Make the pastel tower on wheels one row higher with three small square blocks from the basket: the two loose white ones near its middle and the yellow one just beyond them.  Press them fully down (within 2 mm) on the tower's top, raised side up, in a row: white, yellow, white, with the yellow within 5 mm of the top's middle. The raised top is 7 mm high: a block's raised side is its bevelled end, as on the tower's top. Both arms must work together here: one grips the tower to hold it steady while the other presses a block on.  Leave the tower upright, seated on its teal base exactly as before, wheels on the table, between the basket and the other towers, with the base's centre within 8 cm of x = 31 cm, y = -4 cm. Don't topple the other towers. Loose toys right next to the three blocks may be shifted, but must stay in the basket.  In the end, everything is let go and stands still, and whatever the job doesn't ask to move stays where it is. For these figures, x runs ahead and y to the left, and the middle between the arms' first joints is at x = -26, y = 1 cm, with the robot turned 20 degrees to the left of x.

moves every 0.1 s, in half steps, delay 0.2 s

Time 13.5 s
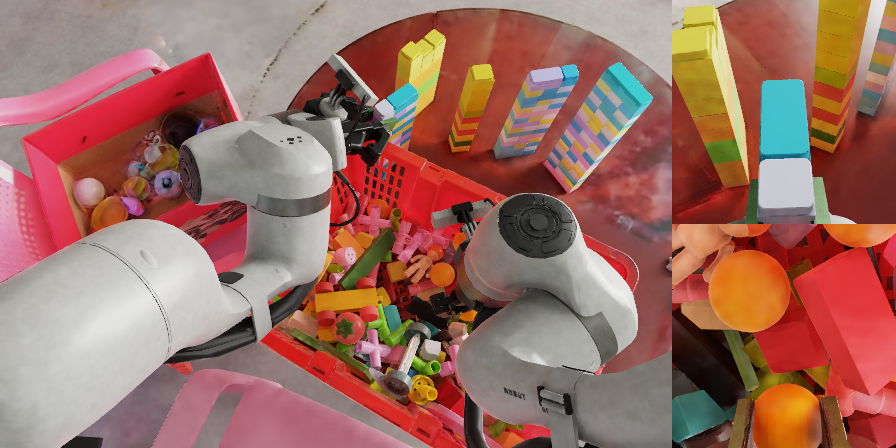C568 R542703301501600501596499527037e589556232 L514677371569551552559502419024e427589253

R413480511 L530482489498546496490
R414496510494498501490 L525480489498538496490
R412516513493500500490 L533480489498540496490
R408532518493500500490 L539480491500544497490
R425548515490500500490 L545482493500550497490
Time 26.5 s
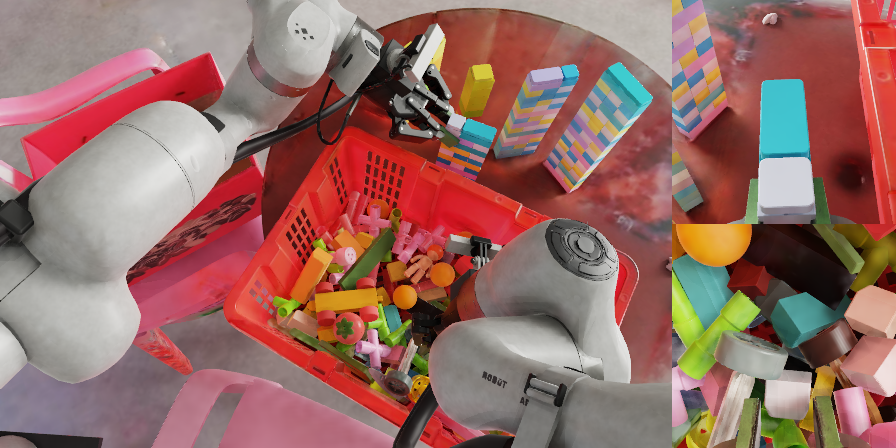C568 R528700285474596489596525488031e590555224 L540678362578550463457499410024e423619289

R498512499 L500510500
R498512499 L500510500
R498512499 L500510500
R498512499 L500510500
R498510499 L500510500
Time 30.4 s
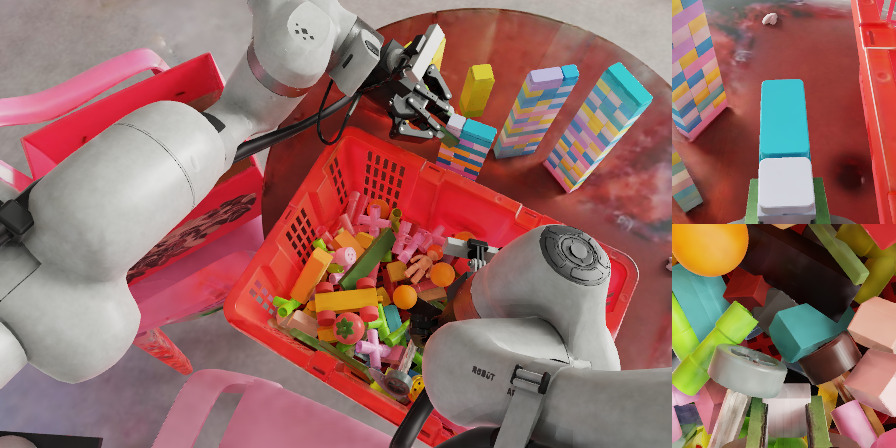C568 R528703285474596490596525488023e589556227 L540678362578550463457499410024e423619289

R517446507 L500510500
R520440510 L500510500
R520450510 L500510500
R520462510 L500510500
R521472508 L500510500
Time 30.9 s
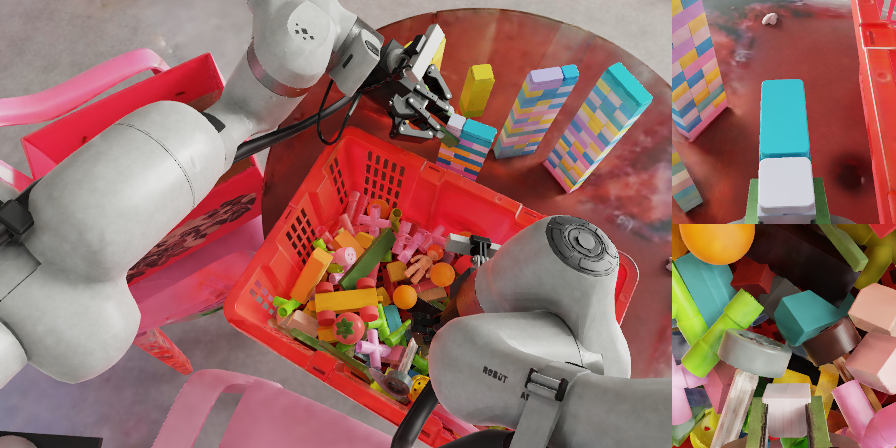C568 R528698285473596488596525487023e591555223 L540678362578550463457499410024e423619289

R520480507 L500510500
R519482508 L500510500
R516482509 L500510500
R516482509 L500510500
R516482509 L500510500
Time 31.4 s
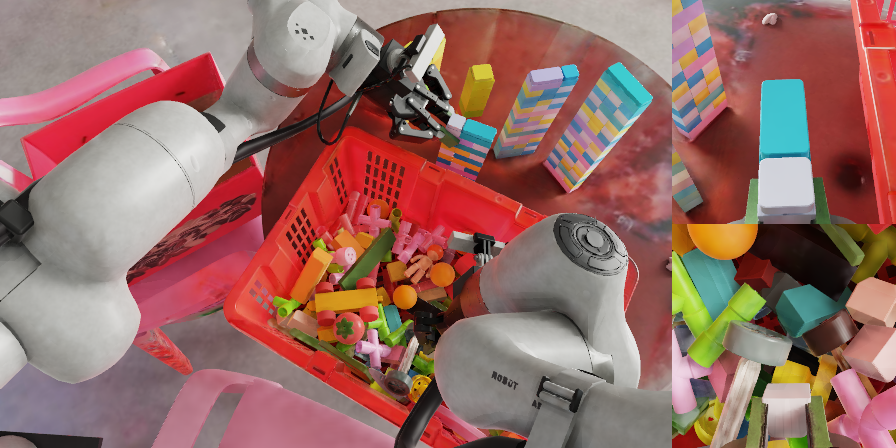C568 R528697285473596488596526487023e592555220 L540678362578550463457499410024e423619289

R516482509 L500510500
R516482509 L500510500
R516482509 L500510500
R515482511 L500510500
R511486508 L499510502
R506492505 L500510500
R504498501 L500510500
L500510500
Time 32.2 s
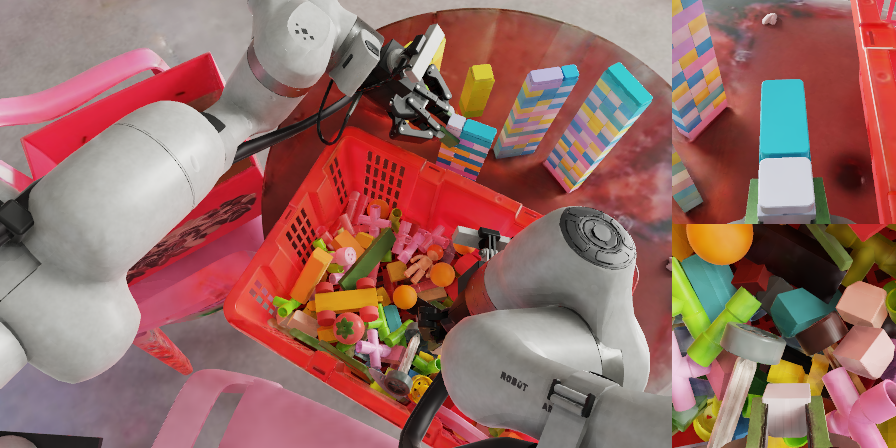C568 R530695286474596489596525487023e593555218 L540678362578550463457499410024e423619289

L500510500
L499510502
L499510502
R503478507496508505490 L499510502
R506456512492516511490 L500510500
R508426523486526519490 L500510500
R507402532483534527490 L500510500
R505394538481538530490 L499510502
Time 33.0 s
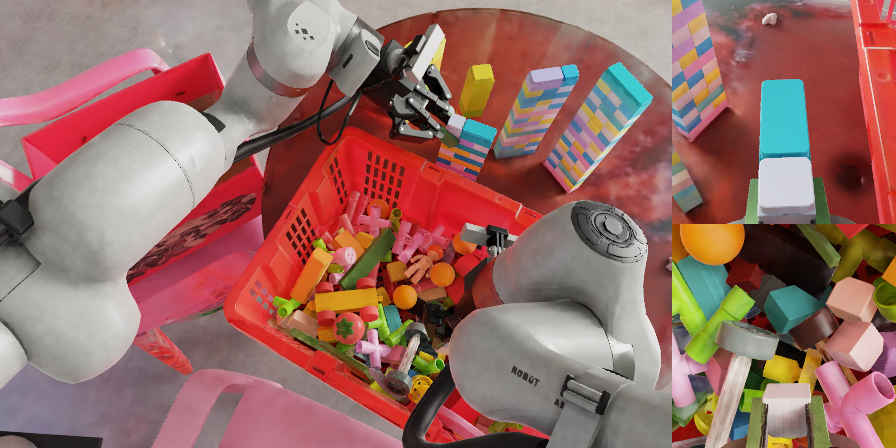C568 R532693286472595488595525483023e594556215 L540678362578550463457499410024e423619289

R502392541479540532490 L499510502
R502402546478542534490 L500510500
R499410549477542535490 L500510500
R500420554477542535490 L499510502
R501426557477542535490 L499510502
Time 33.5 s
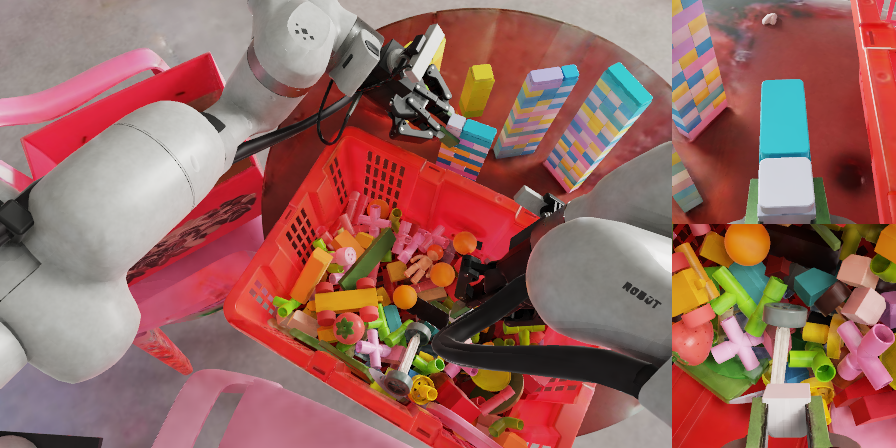C568 R536673294451586485581538455023e600557206 L540678362578550463457499410024e423619289

R501434564477542532490 L499510502
R501438567477542532490 L500510500
R502444573475542534490 L500510500
R501452577475542534490 L500510500
R503462586475542534490 L499510502
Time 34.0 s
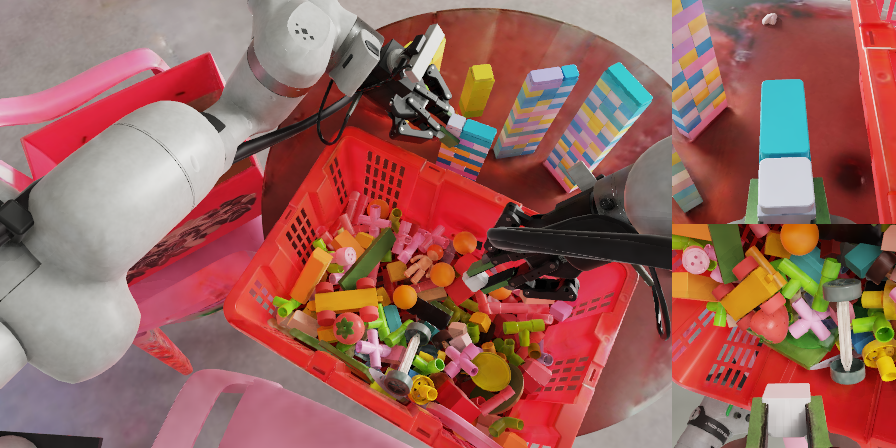C568 R539662302434574489560543433023e602557206 L540678362578550463457499410024e423619289

R503470591474542533490 L499510502
R506476595474542533490 L499510502
R506482598474542533490 L499510502
R508486602474542533490 L500510500
R510488603474542533490 L499510502
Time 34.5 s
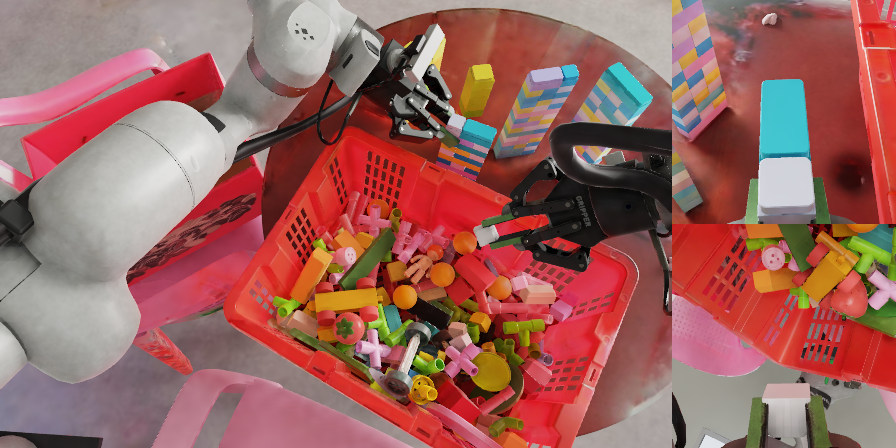C568 R541654314419559500531542415023e603556211 L540678362578550463457499410024e423619289

R511490604472542532490 L499510502
R511492604472542532490 L499510502
R512494607472542532490 L499510502
R512496607474542533490 L499510502
R512504610474542533490 L499510502
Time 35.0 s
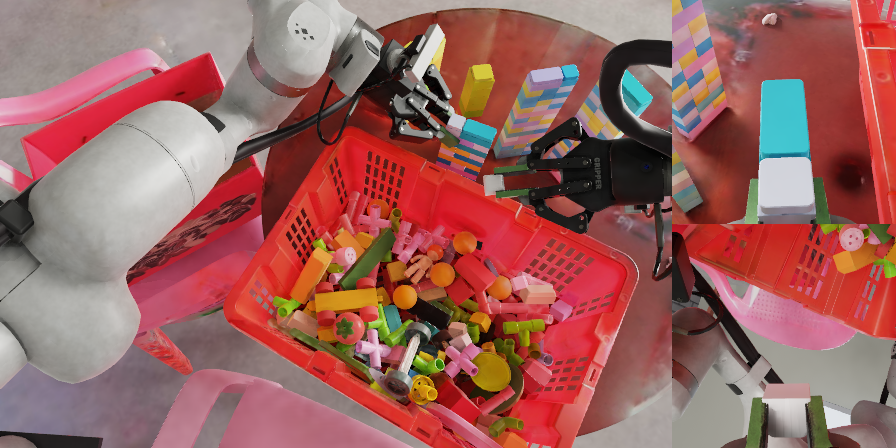C568 R545650329411542514500532405023e602555221 L540678362578550463457499410024e423619289

R511512611475542531490 L499510502
R507530613473540530490 L499510502
R501542612476538527490 L499510502
R498548595479530522490 L499510502
R489554581484522516490 L499510502
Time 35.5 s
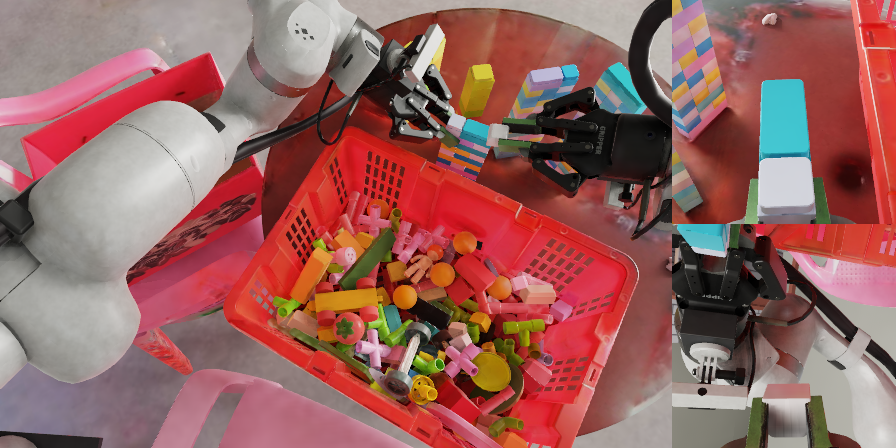C568 R547648345409527533471516406023e602555231 L540678362578550463457499410024e423619289

R483556569487516511490 L499510502
R477554560490512507490 L499510502
R475550551492510504490 L499510502
R474548543493508503490 L499510502
R474544536496506499490 L499510502
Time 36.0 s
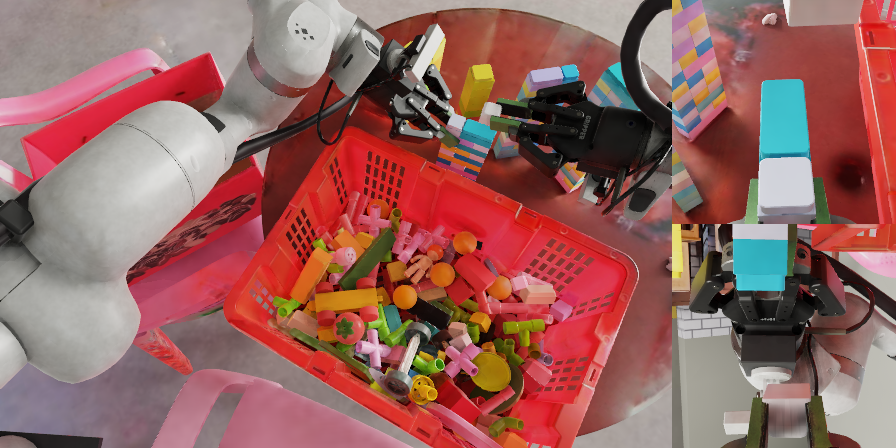C568 R546654356411521541459504409023e600557242 L540678362578550463457499410024e423619289

R476542530 L499510502
R477540528 L499510502
R479540526 L499510502
R479542526 L499510502
R480540525 L499510502
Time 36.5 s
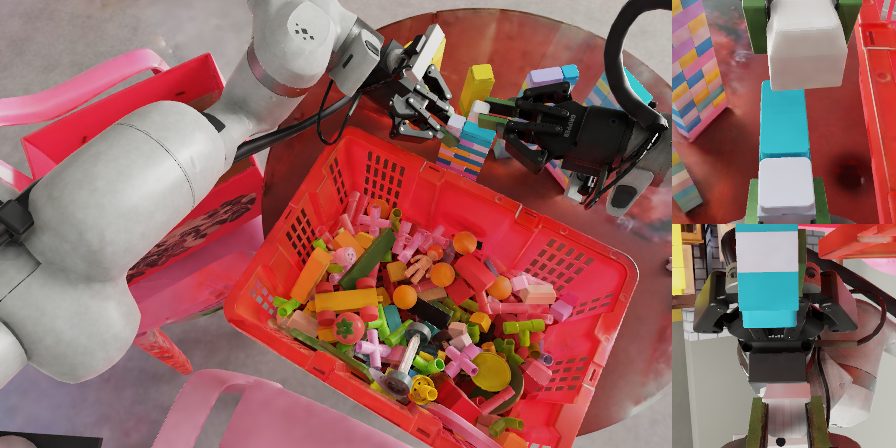C568 R544657358411521541458502409023e599558247 L540678362578550463457499410024e423619289

R484536523 L499510502
R488532521 L499510502
R490530520 L499510502
R490528520 L499510502
R491526516 L499510502
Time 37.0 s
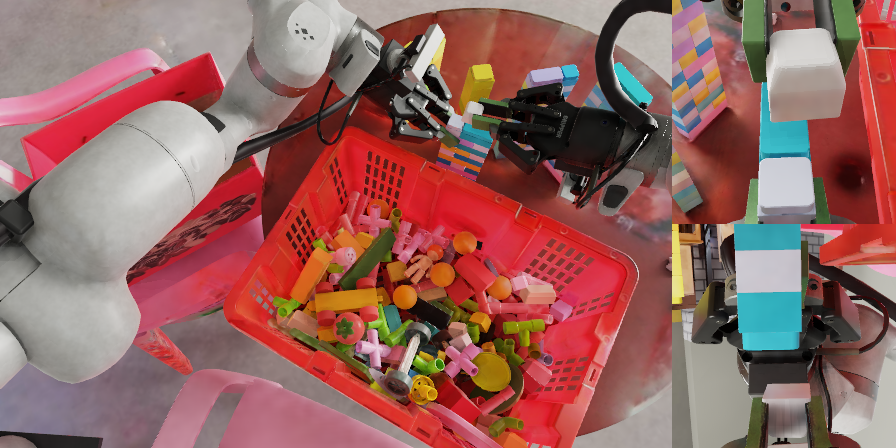C568 R542659359411521541458502409023e598559249 L540678362578550463457499410024e423619289

R492524514 L499510502
R495520514 L499510502
R495520514 L499510502
R496520512 L499510502
R496520512 L499510502
R495520511 L499510502
R495520511 L499510502
R495520511 L499510502
R495520511 L499510502
R495520511 L499510502
R495518511 L499510502
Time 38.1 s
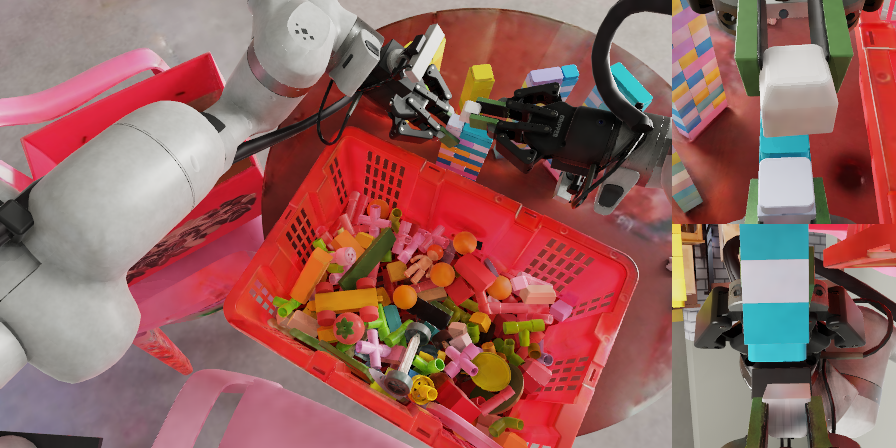C568 R542660360412521542458502409023e598559250 L540678362578550463457499410024e423619289

R497514508 L499510502
R498508506 L499510502
R502504504 L499510502
R502502504 L499510502
L499510502
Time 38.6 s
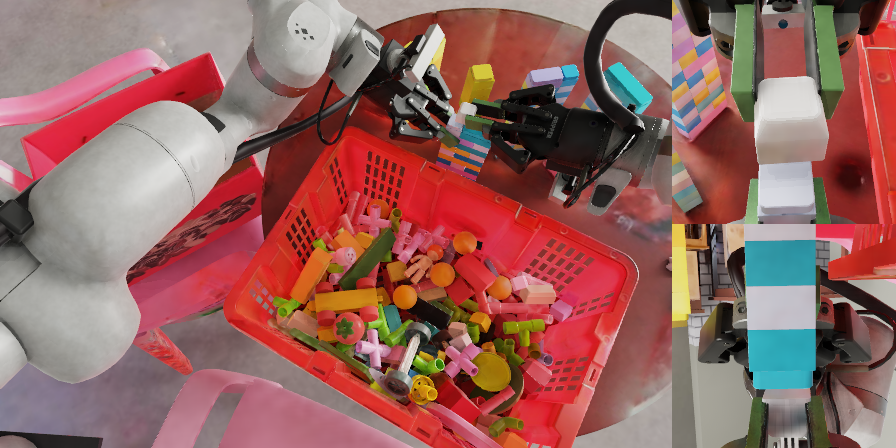C568 R541662361412522543457502410023e597560252 L540678362578550463457499410024e423619289

L499510502
R498508503 L499510502
R494516505 L499510502
R491520506 L499510502
R491518506 L499510502
R493516507 L499510502
R493512507 L499510502
R495508506 L499510502
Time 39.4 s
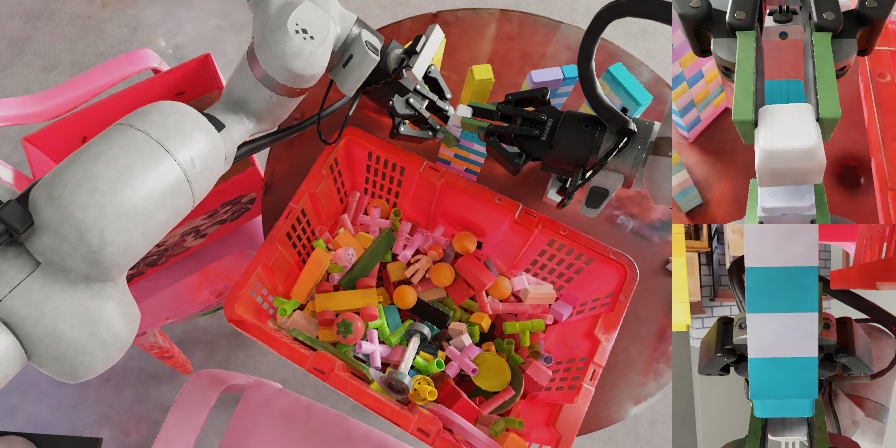C568 R540665361412522543456502410023e596561254 L540678362578550462457499410024e423619289

R496504505 L499510502
L499510502
L499510502
L499510502
L499510502
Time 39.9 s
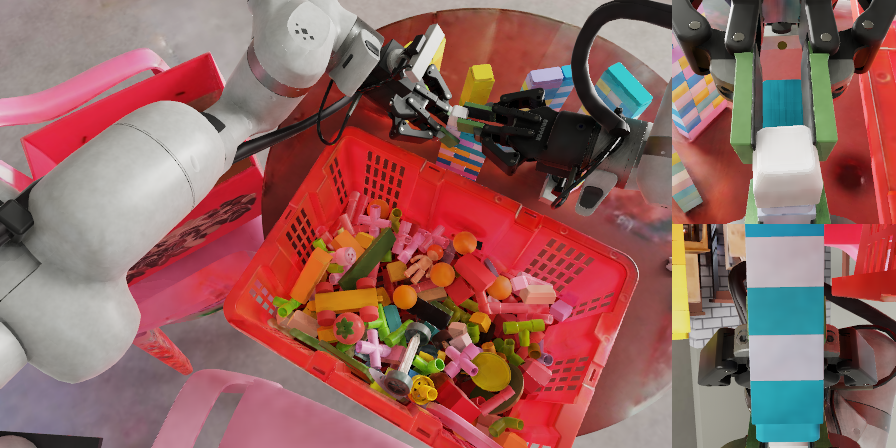C568 R539666362413522543456502410023e596562255 L540678362578550462457499410024e423619289

L499510502
L499510502
R501504498 L499510502
R501506498 L499510502
R501510498 L499510502
R500512500 L499510502
R500510500 L499510502
R500508500 L499510502
R501508498 L499510502
R501508498 L500510500
R501508498 L500510500
R501508498 L500510500
R501508498 L500510500
R501508498 L500508500
R502518497 L500510500
R504528495497500498490 L500510500
R505540494496500495490 L500508500
R506552492493500493490 L500508500
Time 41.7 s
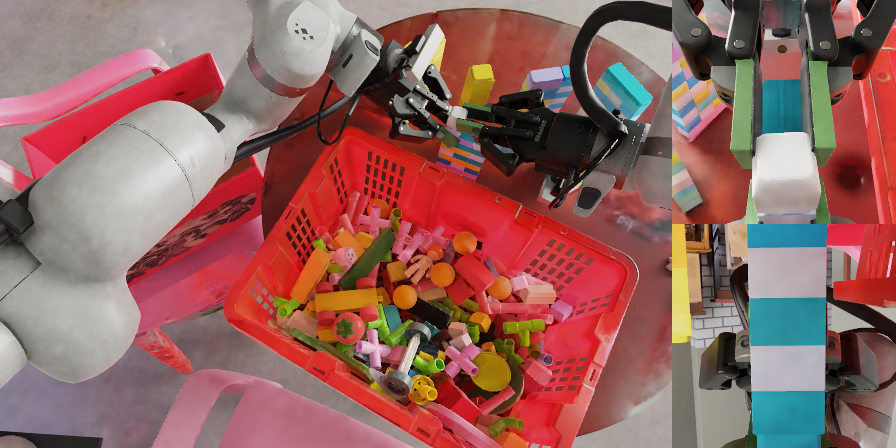C568 R539666362413522543456503410023e596562256 L540678362578550462457499410024e423619289

R507562490493500490490 L500508500
R508574489491500489490 L500508500
R509580487491500486490 L500508500
R512582484491498486490 L501508498
R512582484491498486490 L501508498
R512582484491498486490 L501508498
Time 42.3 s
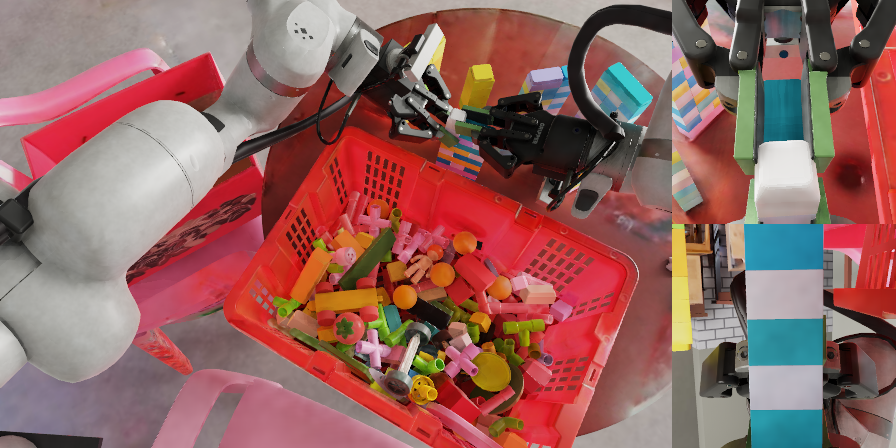C568 R539668362413522543456502410023e596562257 L540678362578549462457499410024e423619289

R508562489494498488490 L501508498
R507542493496498492490 L501508498
R505522496498498496490 L501508498
R503502500500498500490 L501508498
L501508498
L501508498
L501508498
L501508498
L501508498
L501508498
L501508498
L501508498
R503502500500498500514 L501508498
R503502500500498500513 L501508498
R503502500500498500513 L501508498
R503500500500498500505 L501508498
R503496500 L501508498
R503492500 L501508498
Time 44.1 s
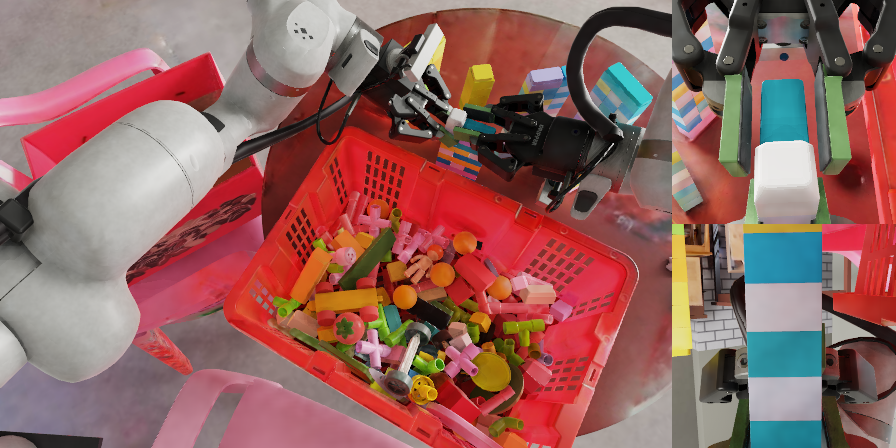C568 R539669362413523543456502410036e596563258 L540678362578549462457499410024e423619289

R502492497 L501508498
R502492497 L501508498
R502494497 L500508500
R502494497 L500508500
R502494497 L500508500
R511486491 L500508500
R521480488 L500508500
R531470481 L500508500
R536458474500498500500 L500508500
R534440460501490491500 L500508500
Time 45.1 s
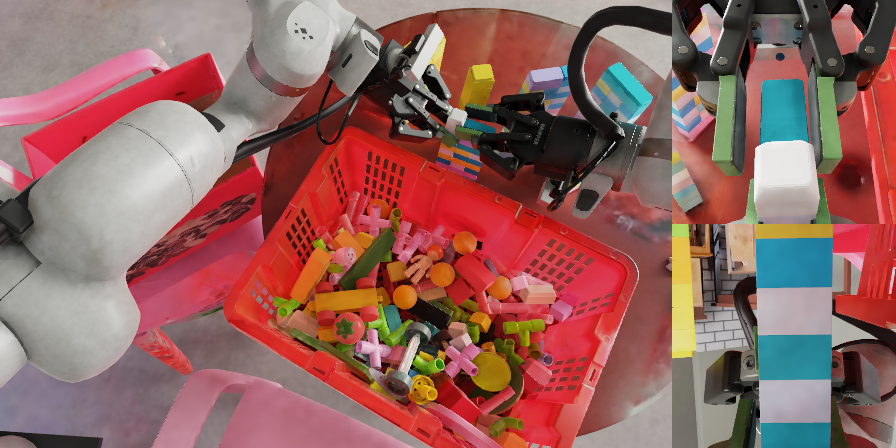C568 R540669363413523543456503410036e596562257 L540678362578549462457499410024e423619289

R530426448502482484500 L500508500
R524418436501474474500 L500508500
R519416430500470466500 L500508500
R508432427498468462500 L500508500
R503448428498468459500 L500508500
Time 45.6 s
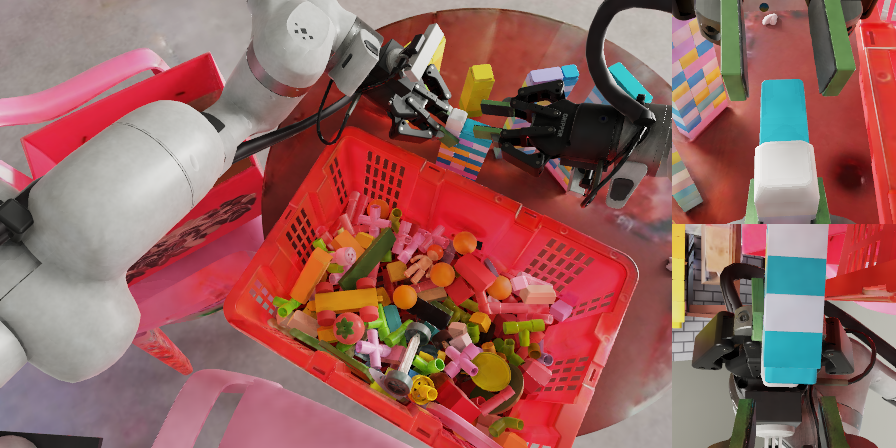C568 R544662358411531534468509406036e598560250 L540678362578549462457499410024e423619289

R493468431496466460500 L500508500
R486484433495466459500 L500508500
R481496437492466460500 L500508500
R477504439492466460500 L500508500
R476508441492466460500 L500508500
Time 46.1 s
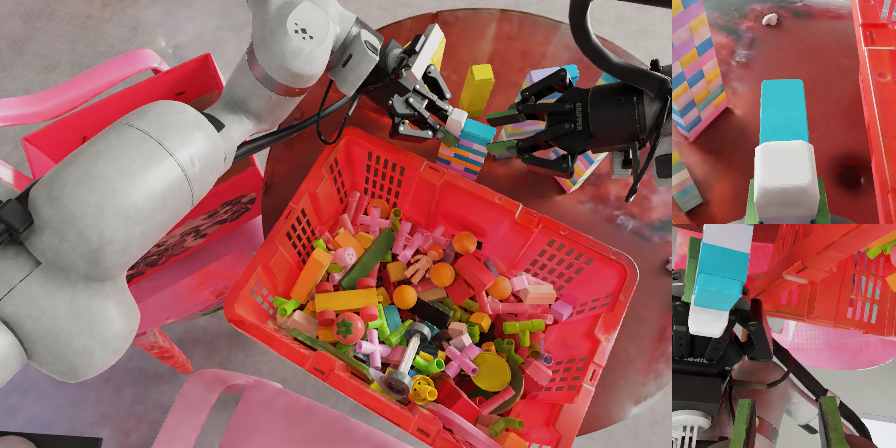C568 R544655347416553512494514401036e599556238 L540678362578549462457499410024e423619289

R476508441492466460500 L500508500
R476508441492464460500 L500508500
R477506439492464460500 L500508500
R478506438489464460500 L500508500
R478506438489464460500 L500508500
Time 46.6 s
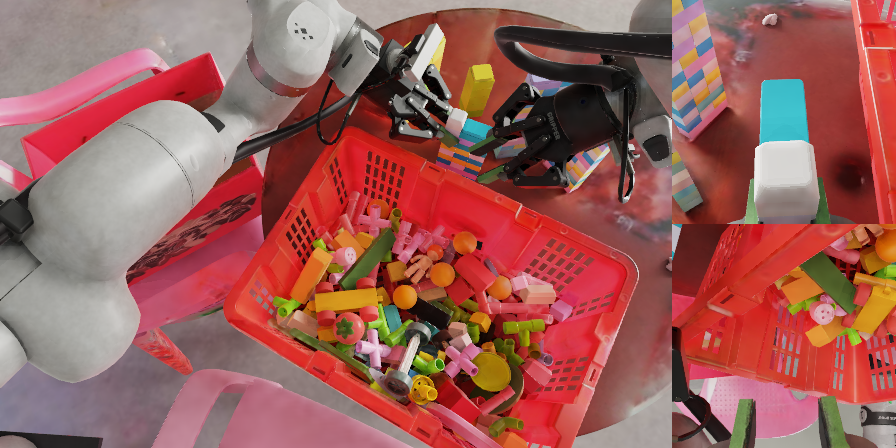C568 R540659336435575490524508403036e597556236 L540678362578549462457499410024e423619289

R480506439489464460500 L500508500
R482508440488464459500 L500508500
R482512443488464459500 L500508500
R482514443488462459500 L500508500
R484518444489462457500 L500508500
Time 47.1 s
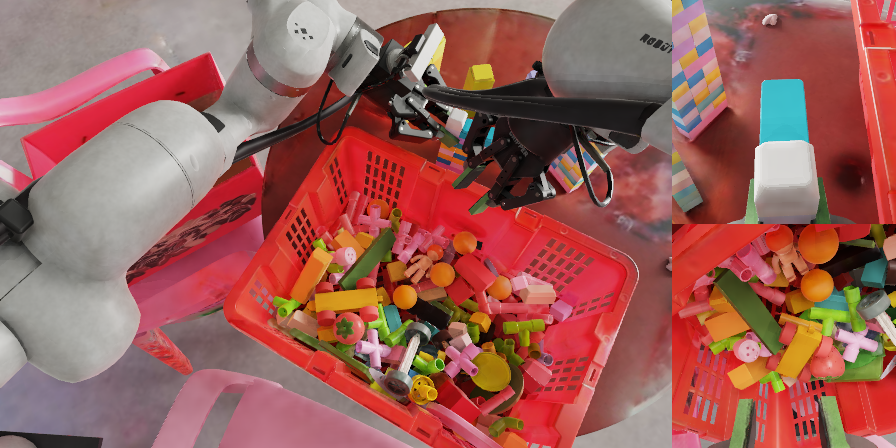C568 R536661325461588474547495412036e595556237 L540678362578549462457499410024e423619289

R487520446492464457500 L500508500
R490524449493464455500 L500508500
R494528447494464457500 L500508500
R500536448497464456500 L500508500
R505544449499464457500 L500508500
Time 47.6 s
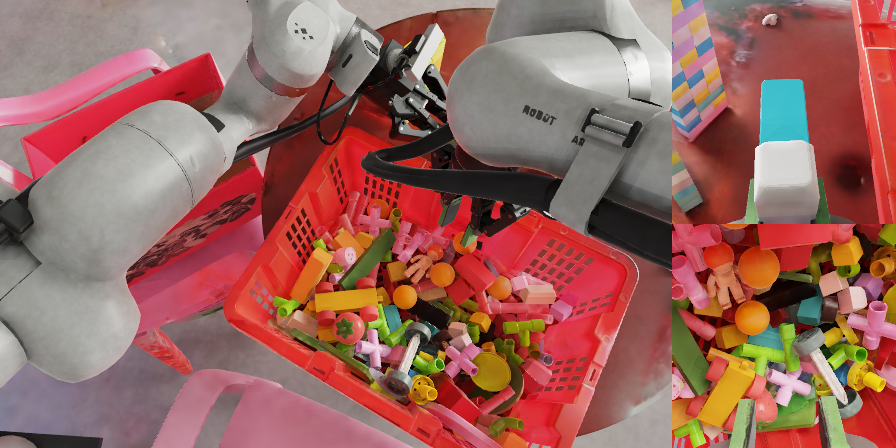C568 R533666316489593466563480425036e591557240 L540678362578549462457499410024e423619289

R512556449502464457500 L500508500
R519564450504464456500 L500508500
R527574453509466460500 L500508500
R535580454512470462500 L500508500
R533566465513478472500 L500508500
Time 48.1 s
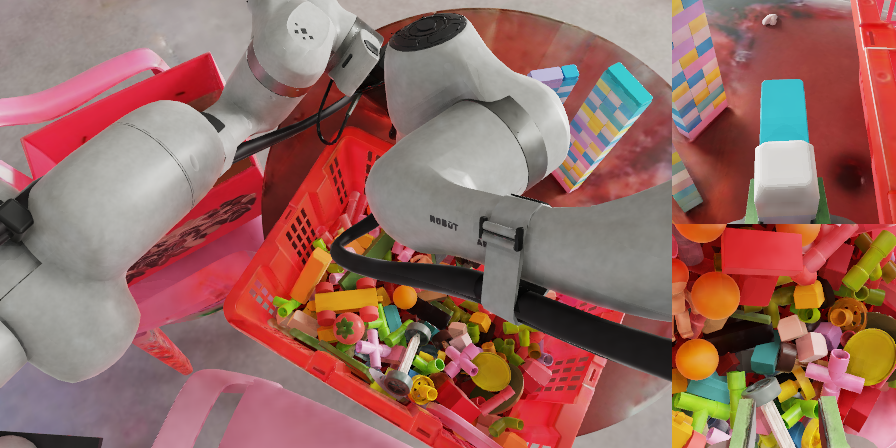C568 R533677308522593469572464441036e585559245 L540678362578549462457499410024e423619289

R534566470515480476500 L500508500
R535562476514482481500 L500508500
R535558476514482481500 L500508500
R527540480511488485500 L500508500
R523534482509490487500 L500508500
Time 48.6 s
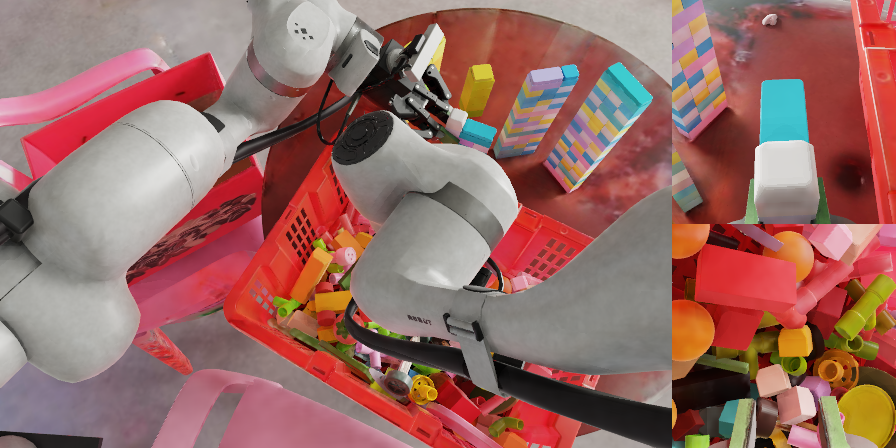C568 R538690303541589481574455450036e581561247 L540678362578549462457499410024e423619289

R520528485510490490500 L500508500
R520528485510490490500 L500508500
R519526484509492491500 L500508500
R518522486509494491500 L500508500
R517518487506494492500 L500508500
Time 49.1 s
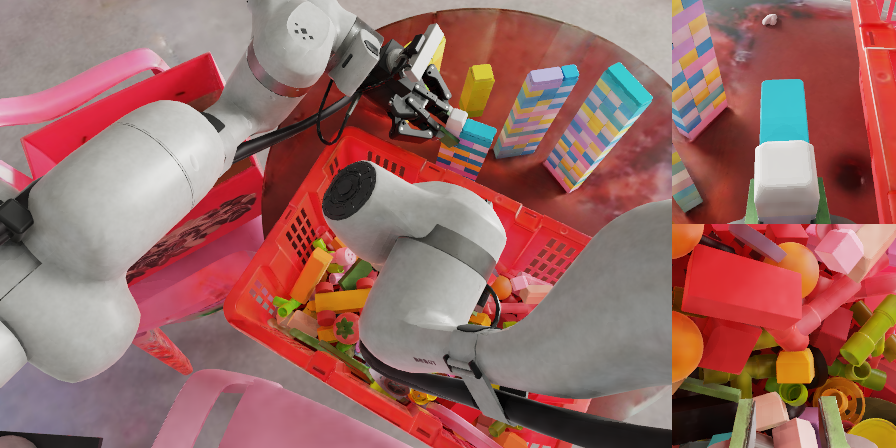C568 R541697301548587488575453453036e579562249 L540678362578549462457499410024e423619289

R517516487506494492500 L500508500
R515516489506494492500 L500508500
R515514489507496493500 L500508500
R514510491506498495500 L500508500
R511504491 L500508500
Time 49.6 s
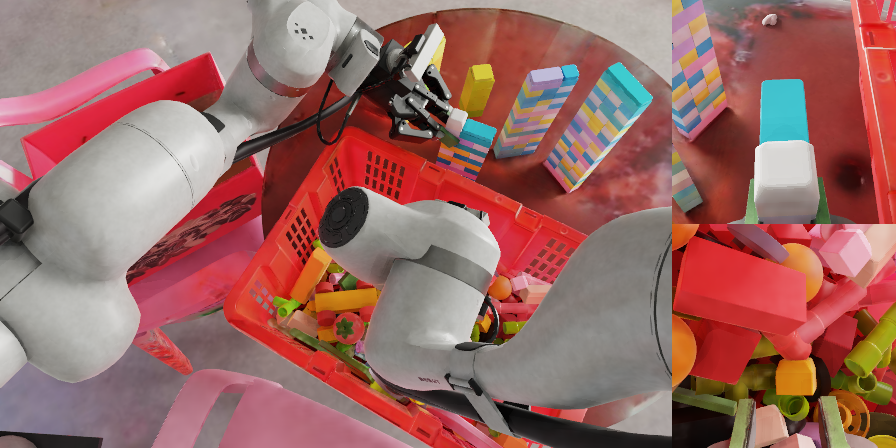C568 R542701299551586492575451455036e578563250 L540678362578549462457499410024e423619289

R510500493 L500508500
R509498494 L500508500
R509498494 L500508500
R509498494 L500508500
R509498494 L500508500
R509498494 L500508500
R509496494 L500508500
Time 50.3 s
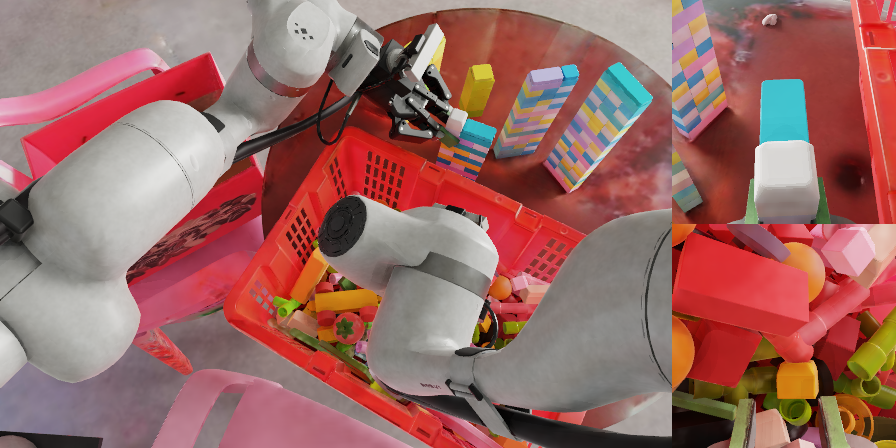C568 R542702299552585493575451455036e577563250 L540678362578549462457499410024e423619289

R508496496 L500508500
R507494497 L500508500
R506494499 L500508500
R507494500 L500508500
R506494502 L500508500
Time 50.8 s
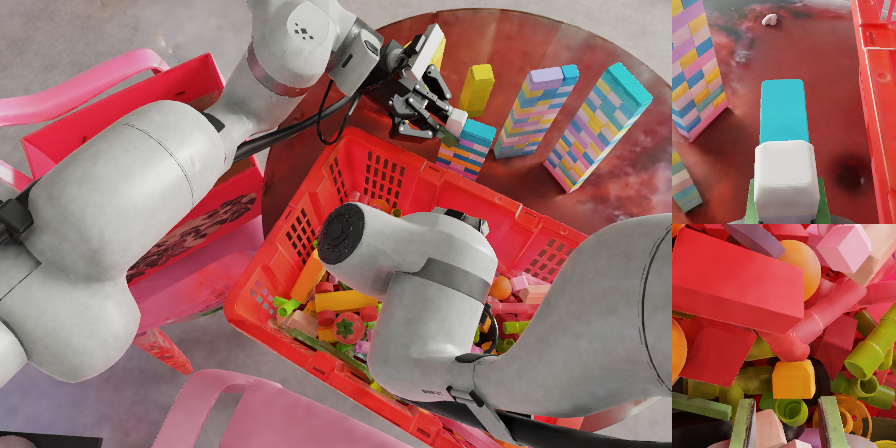C568 R543703298553585494574451454036e577563250 L540678362578549462457499410024e423619289

R504494501 L500508500
R504494501 L500508500
R504494501 L500508500
R504494501 L500508500
R504494501 L500508500
R504494501 L500508500
R504494501 L500508500
R504494501 L500508500
R504494501 L500508500
R503496500 L500508500
L500508500
L500508500
L500508500
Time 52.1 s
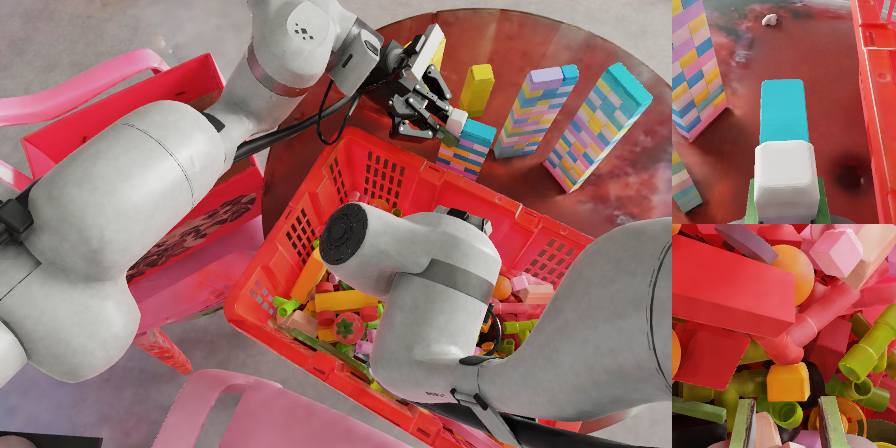C568 R544702298553585495574451454036e577562249 L540678362578549462457499410024e423619289

L500508500
R506510499 L500510500
R508516499 L500508500
R511520498499500502500 L500508500
R508516499 L500508500
R508516499 L500508500
R509518501499500502500 L500508500
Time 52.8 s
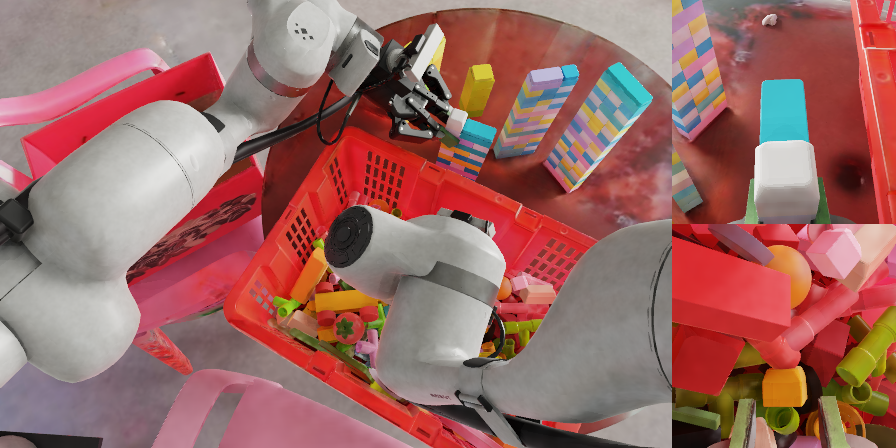C568 R545703298552585495574451454036e578562249 L540678362578549462457499410024e423619289

R510520500500502503500 L500508500
R512520501 L500508500
R509516501 L500508500
R506512502 L500508500
R500508503 L500510500
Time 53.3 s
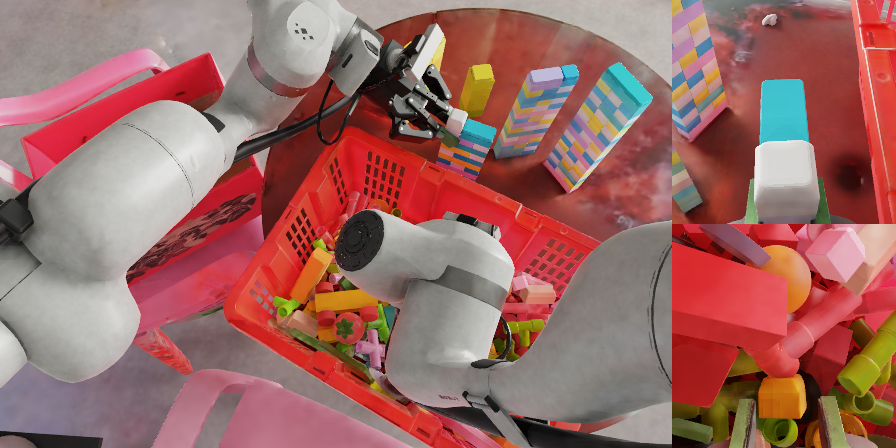C568 R547706297551586495575452454036e578562249 L540678362578549462457499410024e423619289

R500506503 L500508500
R499506504 L500508500
R499506504 L500508500
R499506504 L500508500
R499506504 L500510500
R500506503 L500510500
R500506503 L500508500
R500506503 L500508500
R500506503 L500510500
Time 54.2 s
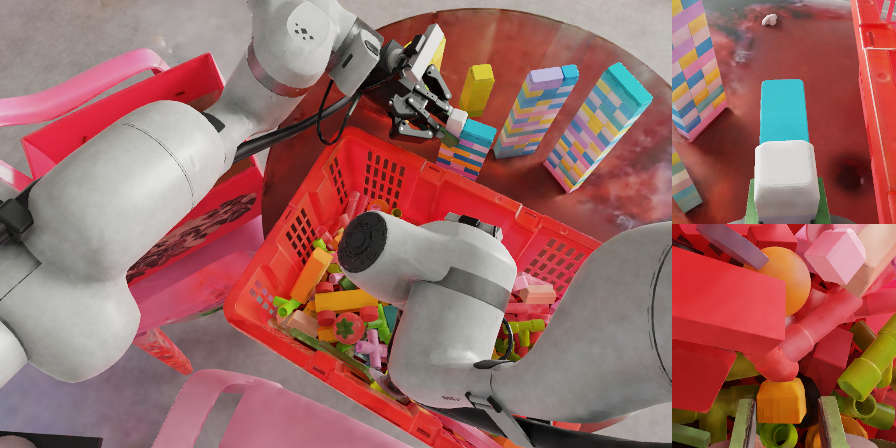C568 R547706297551586495575452454036e578562249 L540678362578549462457499410024e423619289

R499506502 L500508500
R499506502 L500508500
R498506499 L500508500
R498504499 L500508500
R497504500 L500508500
R497504500 L500510500
R497504500 L500508500
R496504499 L500508500
R496504499 L500508500
R496502499 L500510500
L500508500
L500508500
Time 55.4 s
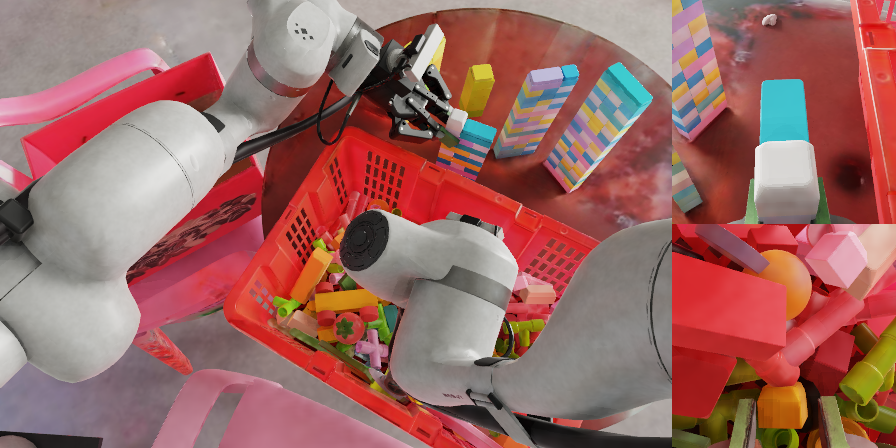C568 R548707298551586494574452453036e578563250 L540678362578549462457499410024e423619289

L500508500
L500508500
L500508500
R499498502498498499500 L500508500
L500508500
L500510500
R503502500 L500508500
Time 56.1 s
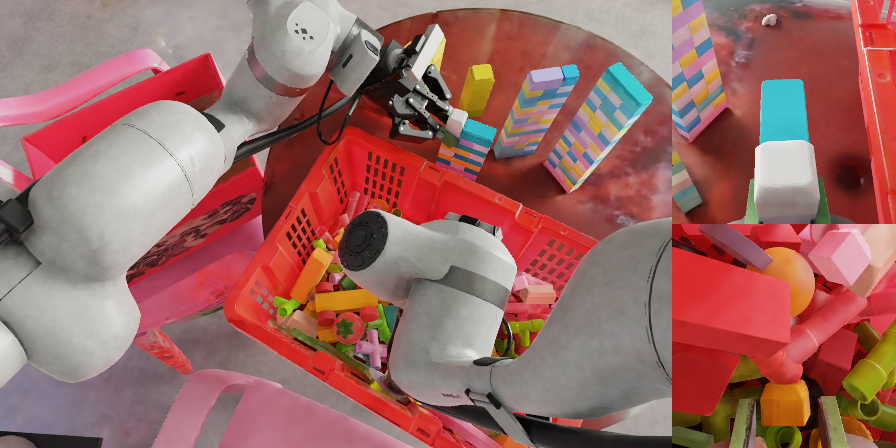C568 R547707298551586494575453453036e578563250 L540678362578549462457499410024e423619289

R506504499 L500508500
R506506499 L500508500
R508508499 L500508500
R508508499 L500508500
R508508499 L500508500
R508508499 L500510500
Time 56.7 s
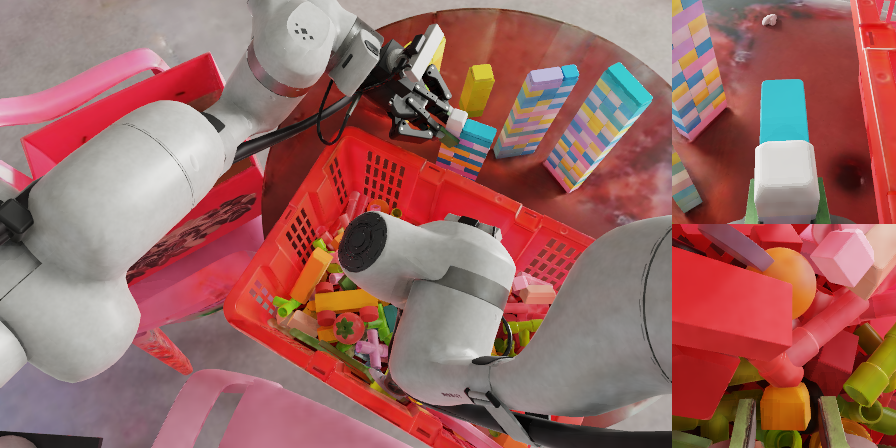C568 R548708298552585494575452454036e577563251 L540678362578549462457499410024e423619289

R508508499 L500508500
R510510497 L500508500
R510510497 L500508500
R508508496 L500508500
R508506496 L500510500
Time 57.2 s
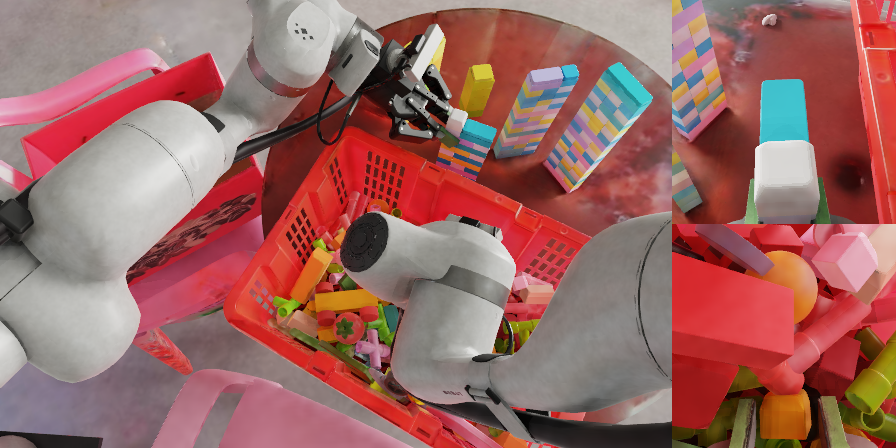C568 R548709298552585494575451454036e577563252 L540678362578549462457499410024e423619289

R508504496 L500508500
R508504496 L500510500
R507502497 L500508500
R506500499 L500508500
R506500499 L500508500
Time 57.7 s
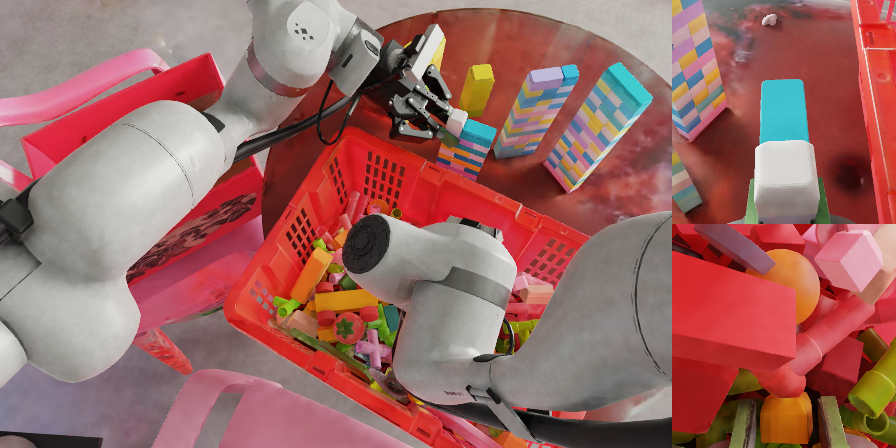C568 R549710298552585494575451455036e577564252 L540678362578549462457499410024e423619289

R506500499 L500510500
R506500499502502501465 L500510500
R506500499502502501465 L500508500
R507500497500500500469 L500508500
R507498497500500500477 L500508500
R507498497500500500477 L500508500
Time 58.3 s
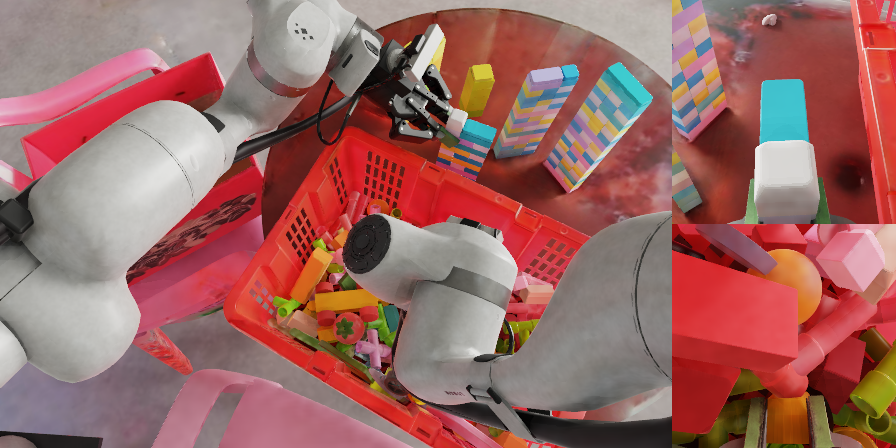C568 R549710298551586494575452454024e577564253 L540678362578549462457499410024e423619289

R507498497500500500477 L500508500
R507498497 L500508500
R507498497 L500508500
R507498497 L500510500
R507498497 L500510500
R502498497496500495490 L500508500
R497496498491498489490 L500508500
R495496496488496482490 L500508500
R494494495486494475490 L500508500
R491494496491492479490 L500508500
R488494499496490482490 L500508500
R487490501501490486490 L500508500
R486488502505490486490 L500508500
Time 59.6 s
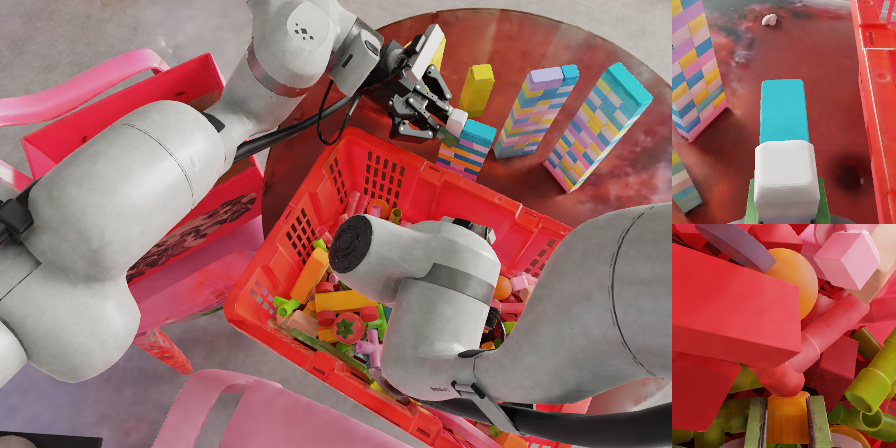C568 R549709297557582493572446457024e575565254 L540678362578549462457499410024e423619289

R485486504507492487490 L500508500
R484484506507492487490 L500510500
R484480508505492489490 L500508500
R485478511507494490490 L500508500
R485478511506496492490 L500508500
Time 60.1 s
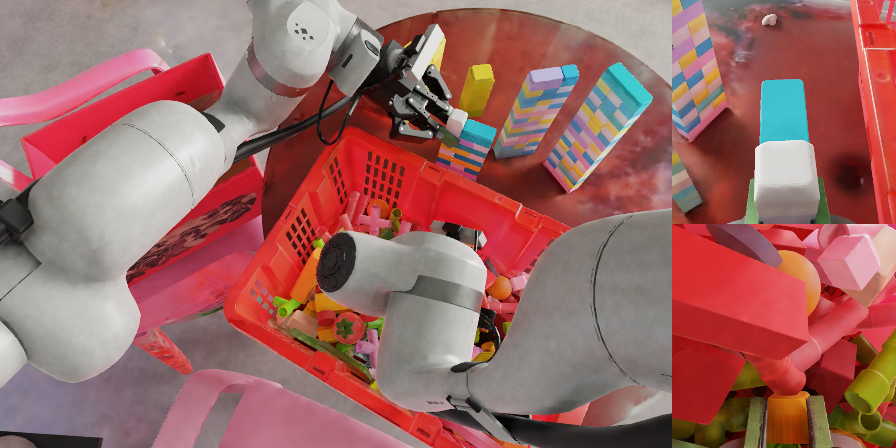C568 R548709297561579499572444460024e573566254 L540678362578549462457499410024e423619289

R485480511504496491490 L500508500
R485480511503496492490 L500508500
R485480511503498492490 L499508502
R485480511502498494490 L499508502
R485480511502498494490 L500510500
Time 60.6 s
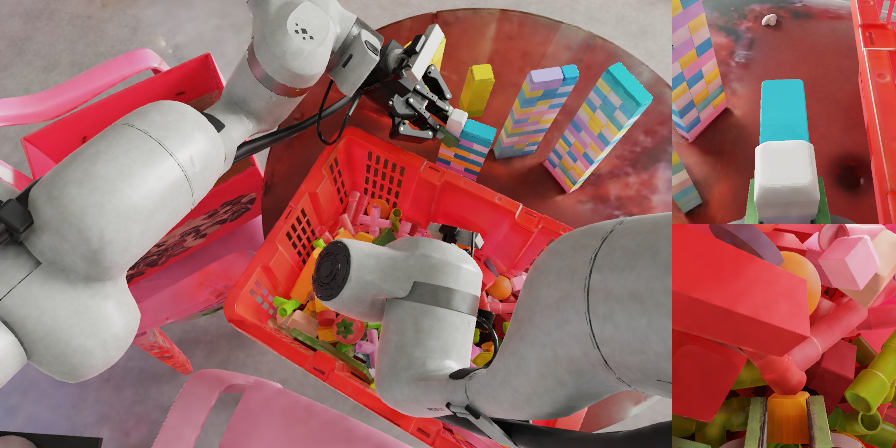C568 R548709297562579500572443460024e572566254 L540678362578549462457499410024e423619289

R485480511502498494490 L500508500
R485480511502498494490 L499508502
R485480511502498494490 L499508502
R485480511502498494490 L499508502
R487482511 L500508500
R495490504 L499508502
R497498498 L499508502
R497502493 L499508502
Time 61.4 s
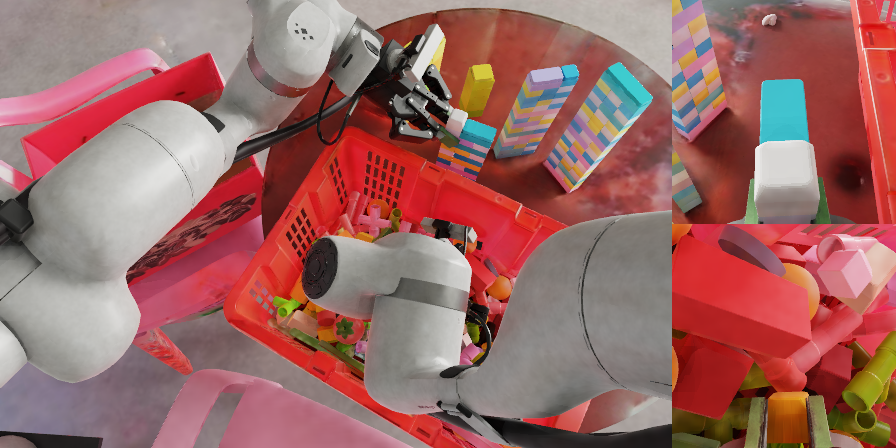C568 R547706299564577502571442460024e572566254 L540678362578549462457499410024e423619289

R497502493 L500508500
R497502493 L499508502
R500502497501498498490 L499510502
R503502502 L499508502
R503502507504496498490 L500508500
R504502508 L499508502
R504500508 L499508502
R503498507 L499508502
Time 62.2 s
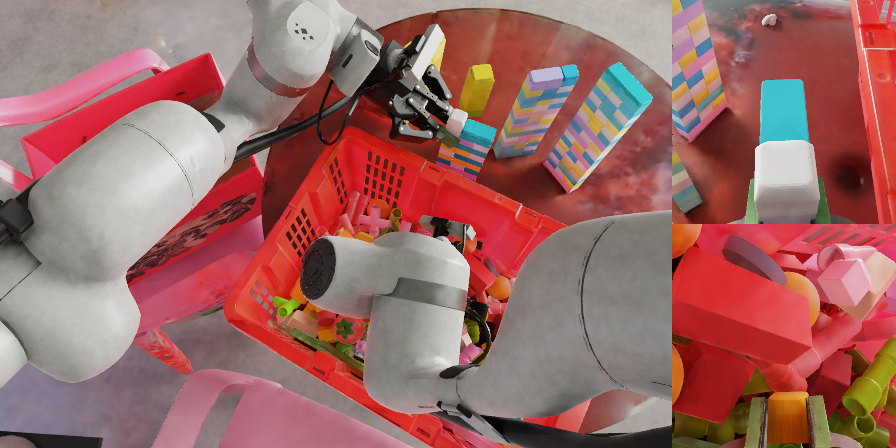C568 R547706300564576504571442460024e572566254 L540678362578549462457499410024e423619289

R500492507 L499510502
R496488509 L499508502
R491484509503500502490 L500508500
R488482506505500506490 L499508502
R487478505506500509490 L499508502
